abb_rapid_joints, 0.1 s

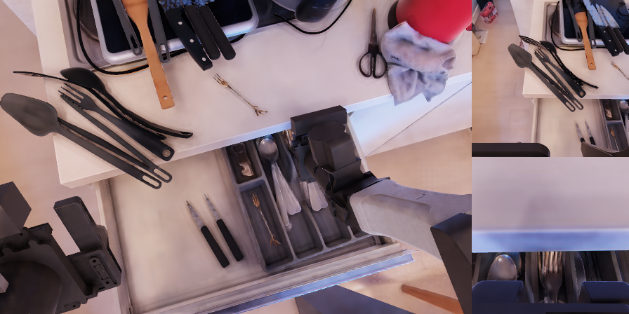R joints 8 127 54 24 6 7, 428 -150 76, 66 0 -76, 0 -100 0, 17. L joints 0 73 71 -42 -1 -1, 335 218 395, 71 3 -70, 4 -100 0, 74. Camera 287 39 792, 25 -6 -97, -25 -97 0
T_ROB_R: MoveAbsJ [8.2,126.8,53.8,23.6,6.2,7.2], vmax, fine, tool0;
T_ROB_R: g_MoveTo 16.6;
T_ROB_L: MoveAbsJ [-0.5,73.3,70.8,-41.9,-1.1,-0.7], vmax, fine, tool0;
T_ROB_L: g_MoveTo 74.0;

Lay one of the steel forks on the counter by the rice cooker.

T_ROB_R: MoveAbsJ [8.2,127.7,53.8,22.9,6.7,7.6], vmax, fine, tool0;
T_ROB_R: g_MoveTo 17.6;
